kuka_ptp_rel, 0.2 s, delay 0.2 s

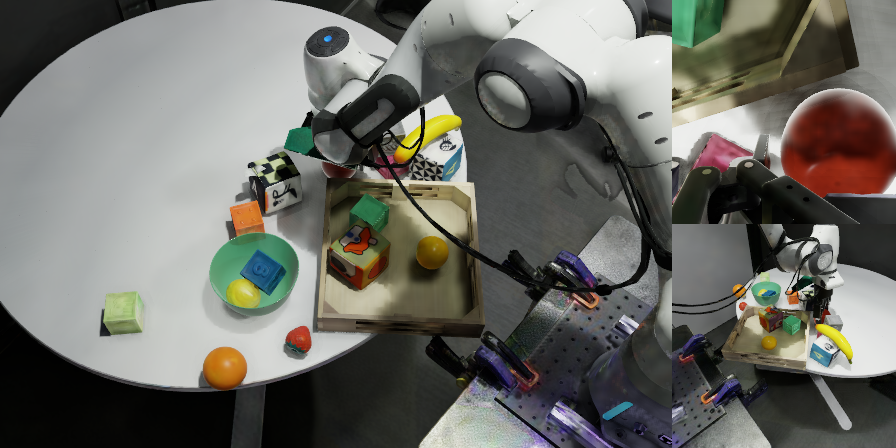R joints -2 47 -3 -99 -11 148 77, 661 -75 40, 2 -13 -99, 95 32 -2, 88. Camera 85 590 1110, 37 -42 -83, -75 -66 0

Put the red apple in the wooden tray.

PTP_REL {A1 -0.01, A2 0.06, A3 -0.01, A4 0.01, A5 0.00, A6 0.05, A7 -0.01}
GRIP(88.4)
